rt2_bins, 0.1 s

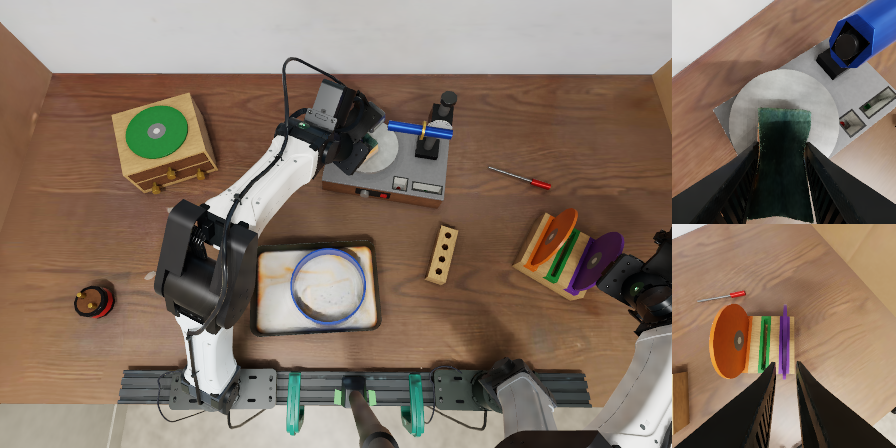R 201 -455 168, 50 -34 -79, -55 -84 1, 21. L 472 -3 117, 43 -41 -80, -71 -71 -2, 45. Camera 64 35 786, 34 0 -94, 0 -100 0

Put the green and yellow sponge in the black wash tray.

0 128 128 128 128 128 128 190 125 127 129 128 127 128 189
